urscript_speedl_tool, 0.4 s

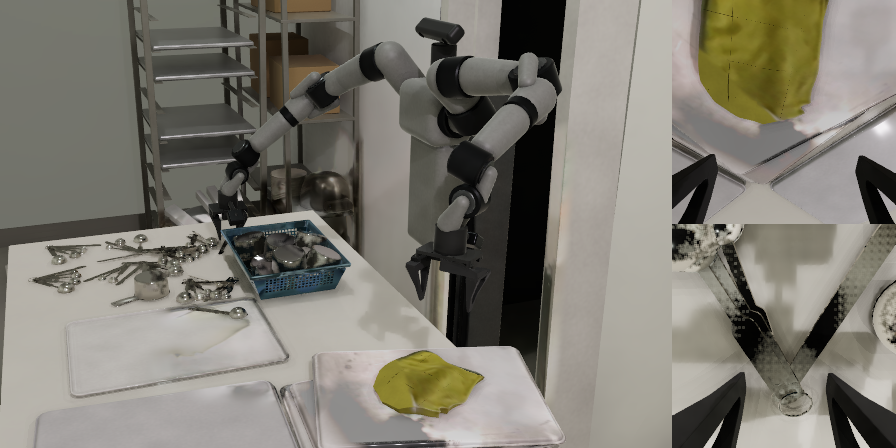R -311 828 2177, -3 100 6, -93 -1 -36, 51. L 194 612 1289, -4 100 -7, 85 0 -53, 89. Camera 840, 0 34 94, 100 0 0

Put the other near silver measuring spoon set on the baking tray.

speedl(in_tool([0.001, -0.002, 0.002, 0.01, 0.01, 0.01]), a=5) # right
rq_move(138) # right
speedl(in_tool([0.000, 0.000, 0.000, 0.00, 0.00, 0.00]), a=5) # left
rq_move(0) # left
